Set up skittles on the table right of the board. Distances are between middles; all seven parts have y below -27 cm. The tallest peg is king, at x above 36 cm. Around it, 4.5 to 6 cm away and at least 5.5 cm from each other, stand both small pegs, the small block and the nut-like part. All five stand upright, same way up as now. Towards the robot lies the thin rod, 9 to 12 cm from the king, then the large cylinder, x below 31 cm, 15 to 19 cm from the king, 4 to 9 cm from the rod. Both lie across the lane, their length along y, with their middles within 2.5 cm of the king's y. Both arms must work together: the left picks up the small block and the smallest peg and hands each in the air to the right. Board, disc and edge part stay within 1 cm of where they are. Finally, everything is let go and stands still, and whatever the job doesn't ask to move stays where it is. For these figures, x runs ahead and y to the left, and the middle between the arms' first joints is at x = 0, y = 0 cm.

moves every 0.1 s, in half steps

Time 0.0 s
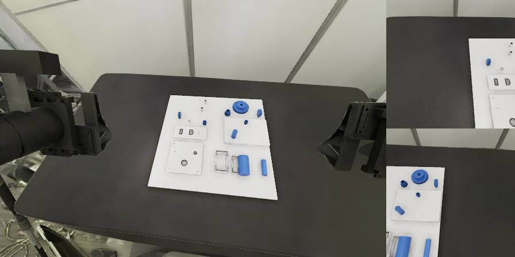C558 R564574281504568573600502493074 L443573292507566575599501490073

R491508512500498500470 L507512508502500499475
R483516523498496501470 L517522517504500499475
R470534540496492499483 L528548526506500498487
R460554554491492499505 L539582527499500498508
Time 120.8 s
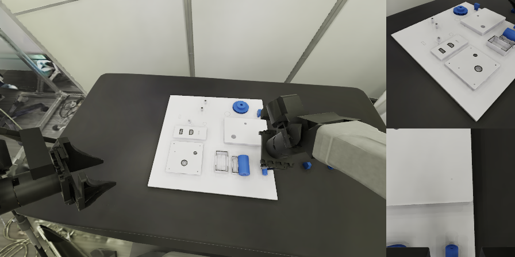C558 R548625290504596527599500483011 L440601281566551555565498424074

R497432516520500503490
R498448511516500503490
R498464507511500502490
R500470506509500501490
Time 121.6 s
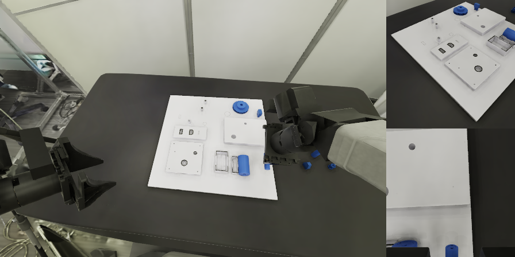C558 R547618292503594534599503483011 L440601281566551555565498424074

R499490503
R501496502
hold
R501496502
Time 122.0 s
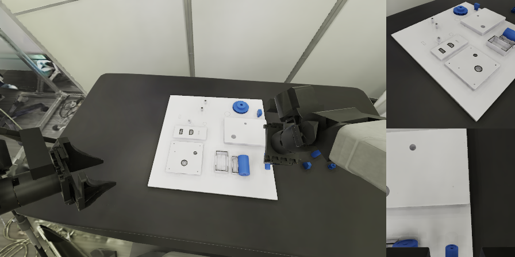C558 R547618292503594534599503483011 L440601281566551555565498424074

R499496503
R499496504
R499496504
R499496504
R499496504
R499496504
R499496504
R499496504
hold
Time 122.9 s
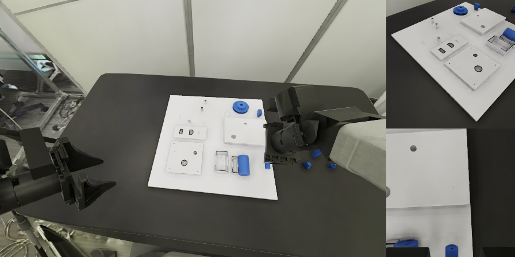C558 R547617292503594534599503483011 L440601281566551555565498424074

hold
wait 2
R508488497500512500490
R515476495500524500490
R530470489501538502490
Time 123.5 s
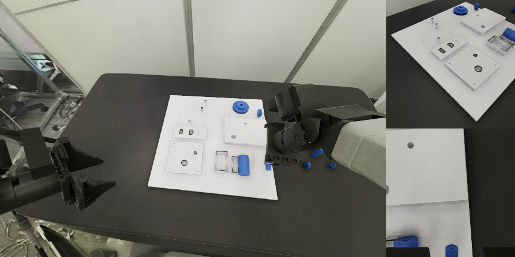C558 R547616291504595532598503479011 L440601281566551555565498424074

R547468488503550501490
R563476486503558501490
R569486484500560500490
R567496479500560500490
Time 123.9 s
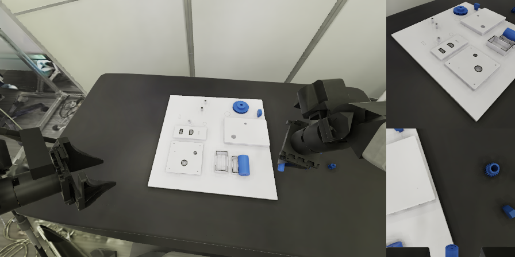C558 R556612288511595530589504455011 L440601281566551555565498424074

R565502475498560501490
R566506470496562501490
R567514462494562500490
R565520460492560501490
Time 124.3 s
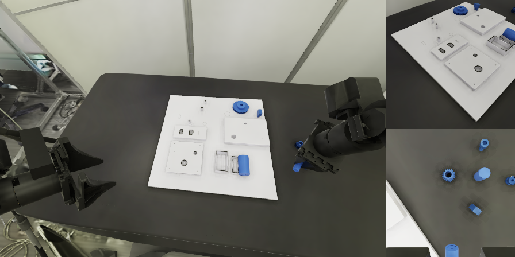C558 R566609287518595527572506431011 L440601281566551555565498424074

R563524457492560501490
R562526453490560501490
R562528453490560501490
R562530453490560501490
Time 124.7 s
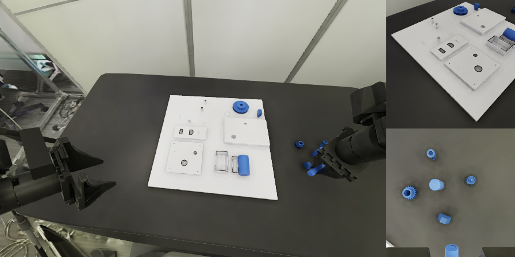C558 R575610283522595520553505415011 L440601281566551555565498424074

R560532453492560501490
R557540452490560501490
R554546454490560501490
R546558456489560504490
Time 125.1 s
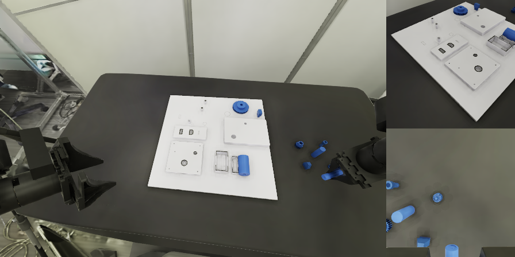C558 R585612279526596512523506403011 L440601281566551555565498424074

R539568459489558504490
R523566464486542503490
R511574471486534503490
R506576475486526503490
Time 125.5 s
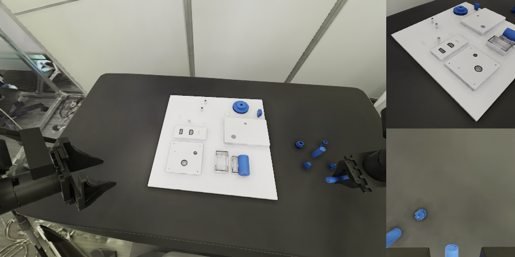C558 R589616277527596507503506400011 L440601281566551555565498424074

R503576471486524503490
R504572469484522503490
R504562469486518503490
R503558471486514503490
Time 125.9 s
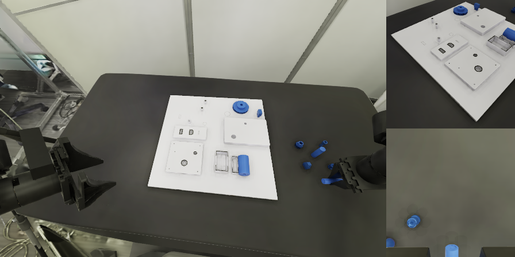C558 R589620277526596504496506400011 L440601281566551555565498424074

R503560471486510503490
R501562472486508503490
R499564468486506503490
R499558466486506503490
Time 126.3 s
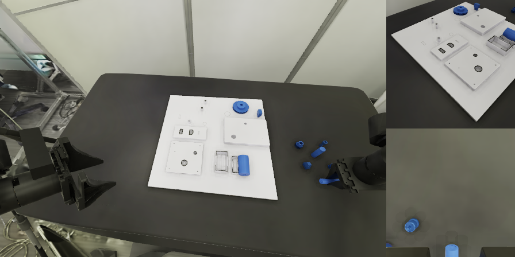C558 R590623278526596505494506400011 L440601281566551555565498424074

R499552468486506503490
R499548468486506503490
R500546470485506501490
R499546468485506501490
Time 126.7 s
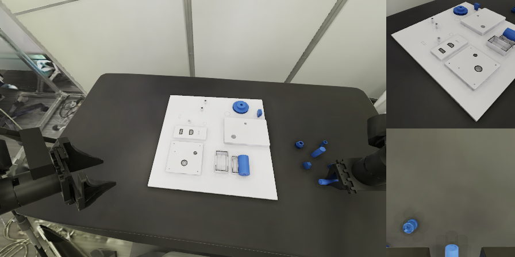C558 R590623278526596504494506400011 L440601281566551555565498424074

R501544468486506503490
R501536472488504502490
R504518486494502500490
R501506497
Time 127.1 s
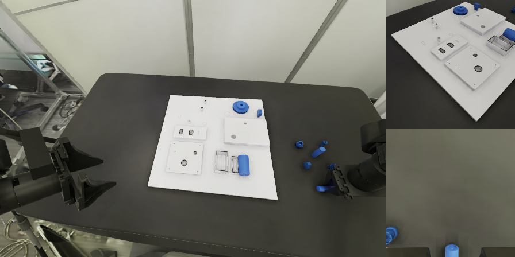C558 R590628274525597498492501400011 L440601281566551555565498424074

R501504497
R501504497
R501504497
R501504497
R503496503501500497490
R505488509503500497490
R506488511505500496533
R506486511505500496533
R506480511507500495528
R501474510508500497507
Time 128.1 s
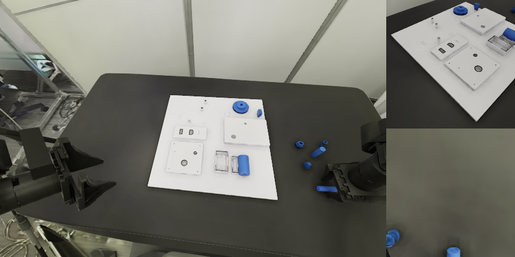C558 R591628274527596499491501400045 L440601281566551555565498424074

R501462515512500498500
R502450516516498497500
R501434521521498495500
R502422523525498493500
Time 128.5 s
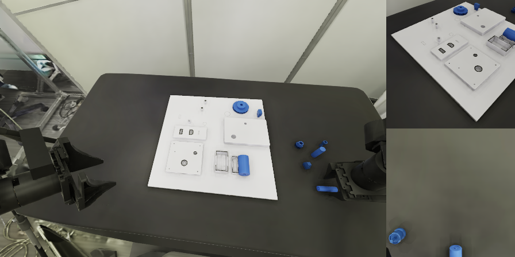C558 R591625275529596502491505401044 L440601281566551555565498424074

R484424521520482497500
R465430514515466501500
R445442511512450504500
R427448509508440506500
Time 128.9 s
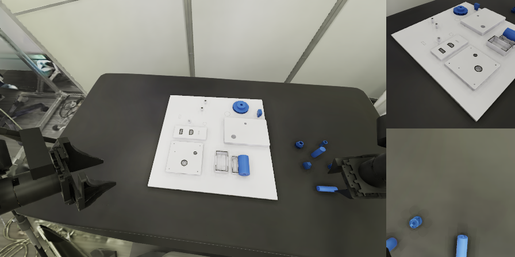C558 R589618277530595511502511401044 L440601281566551555565498424074

R415456506507436508518
R413462505507436508518
R413466501507436508508
R414466503510436509500
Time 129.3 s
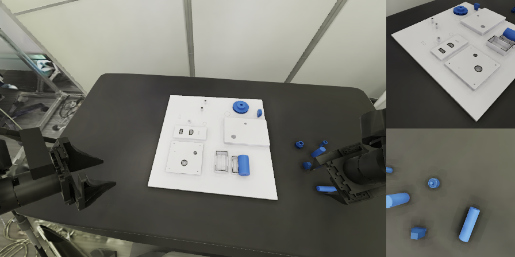C558 R579617277524596517526510404062 L440601281566551555565498424074

R415466505510434509500
R417466504510434509500
R414466503510434509500
R414466503510434509500
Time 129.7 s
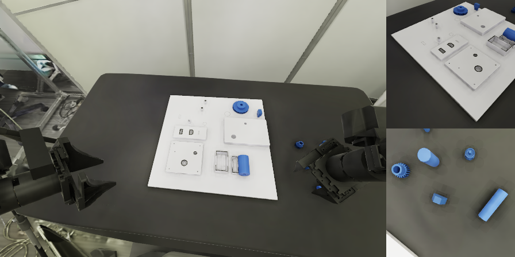C558 R567616277515596524555512417062 L440601281566551555565498424074

R413468501510434509500
R415468500510434509500
R415468500510436509500
R415466500512436509500
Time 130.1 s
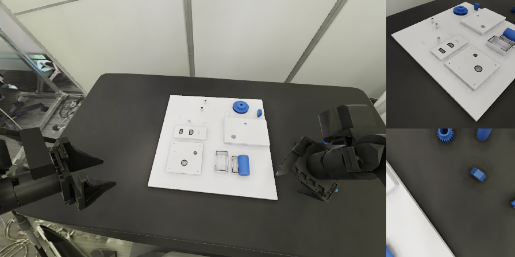C558 R557615277506596526573513433062 L440601281566551555565498424074

R416464502512436511500
R418464503512436511500
R439464507512452509500
R444464509512456509500
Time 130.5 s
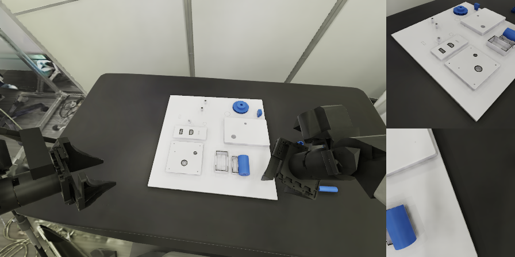C558 R547615275496596526588516455062 L440601281566551555565498424074

R447464512512458509500
R446462515512458509500
R449462518512464509500
R455464518510468509500
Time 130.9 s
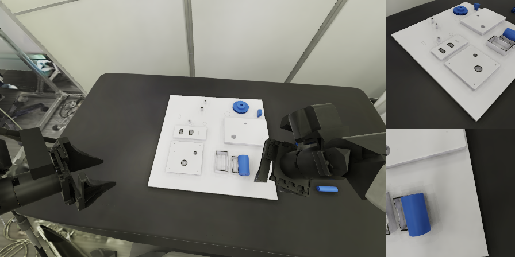C558 R541614275491596527594518470062 L440601281566551555565498424074

R458470515509472507500
R460470512507472508500
R460470512507474508500
R460470514507474508500
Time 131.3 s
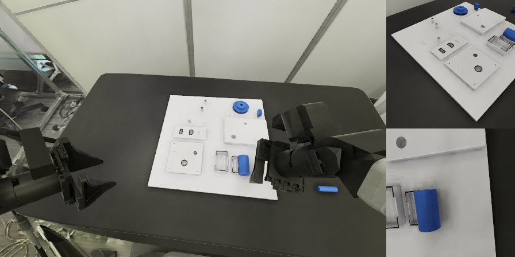C558 R538614275488596526596519478062 L440601281566551555565498424074

R462470513507476508500
R469470513507480508500
R474470511507484508500
R477470512506486506500
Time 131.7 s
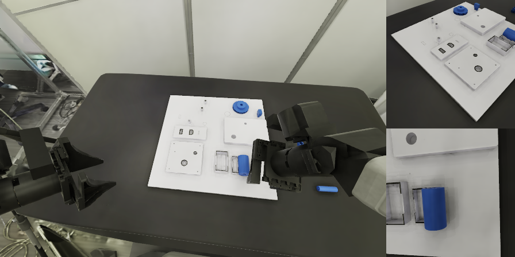C558 R537614275486596526596519482062 L440601281566551555565498424074

R477470512506488506500
R479470512506488506500
R482476510506492506500
R489484504504494505500
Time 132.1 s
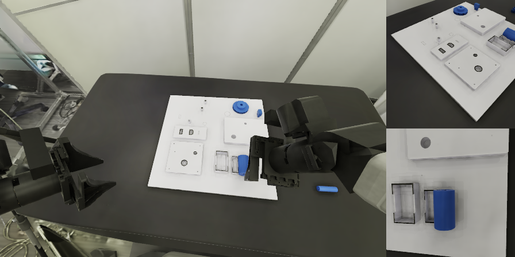C558 R535611277483595527597522486062 L440601281566551555565498424074

R494490500
R496492501
R499494503
R501494502
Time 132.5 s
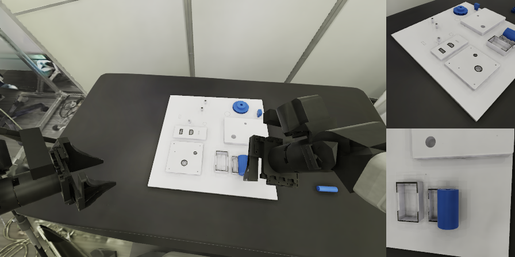C558 R534611277481594527597523488062 L440601281566551555565498424074

R501496502
R500496500
R500496500
R500496500
R503496501
R503496501
R503496501
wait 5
R498500513
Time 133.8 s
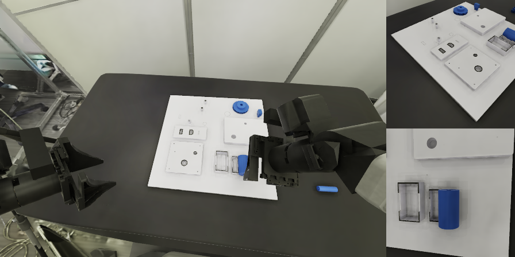C558 R534610277481594528597523488062 L440601281566551555565498424074

R497502527
R492506549
R490522563
R491550558490502497500
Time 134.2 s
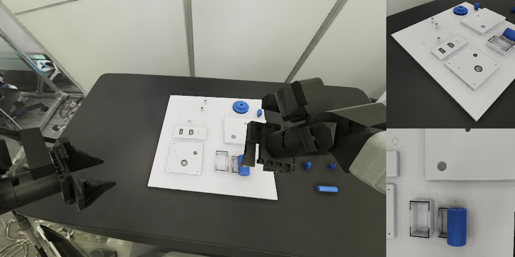C558 R532607285480593532596524489062 L440601281566551555565498424074

R493566551490502497500
R495582534492502496500
R498592524495502498500
R502586506492502496500
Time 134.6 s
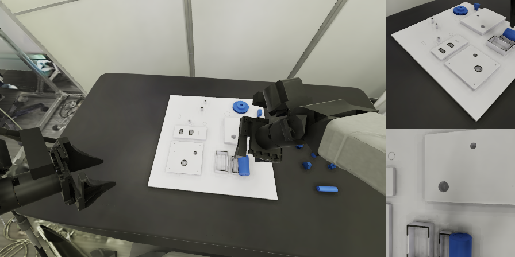C558 R531614295480592534596525490062 L440601281566551555565498424074

R505588485486502496500
R507580472482500496493
R507568472483500495493
R506556475483502495500
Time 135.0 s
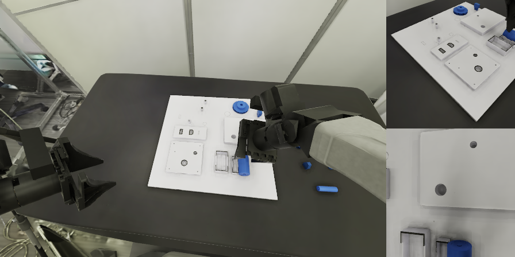C558 R531618295480592534596525490054 L440601281566551555565498424074

R506552475486502496500
R507552476486502496500
R506552475486502496500
R505544477488502496500
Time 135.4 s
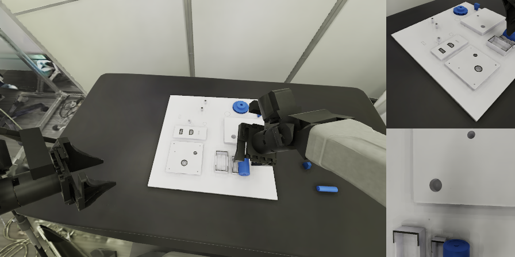C558 R531622293481593530597524489055 L440601281566551555565498424074

R504526486492500496490
R501510497497500499490
hold
hold
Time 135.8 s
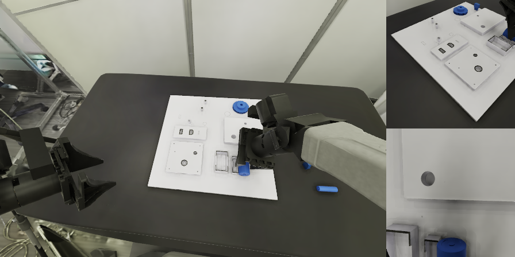C558 R531625291481594528597523488045 L440601281566551555565498424074

hold
hold
hold
hold
R498498501500500500478
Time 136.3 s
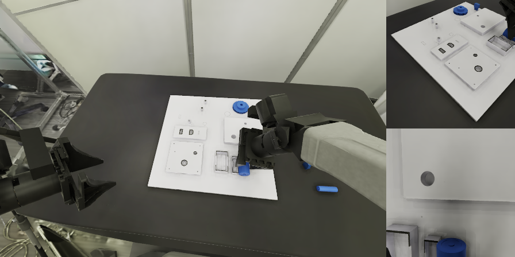C558 R531625291481594527597523488045 L440601281566551555565498424074

R499498503500500500478
R499498503500500500490
R499498503500500500493
R499498503500500500493
R499498503500500500493
R499488504504500501490
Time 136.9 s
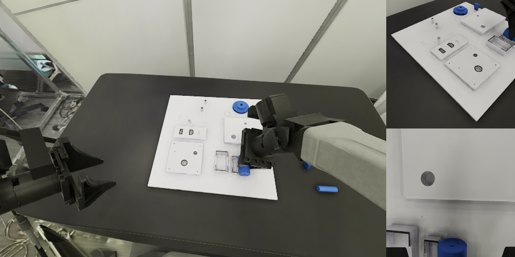C558 R531625291481594527597523488030 L440601281566551555565498424074

R498478507507500502490
R499466509511500500504
R498452511513500502500
R496436514518500504500
